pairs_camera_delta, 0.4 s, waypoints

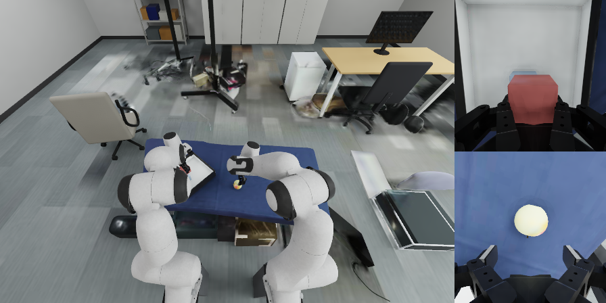R 64 178 1193, -22 65 72, 30 75 -59, 85. L -284 121 1214, 6 63 78, 72 51 -47, 39. Camera 1149, -1 -64 -77

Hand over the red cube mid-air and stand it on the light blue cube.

R: position x=+4 y=+1 z=+13 rotation rx=+1.6 ry=+5.9 rz=-4.5 grip=-1 | L: position x=-15 y=+24 z=+32 rotation rx=-0.6 ry=-1.9 rz=+2.4 grip=-39
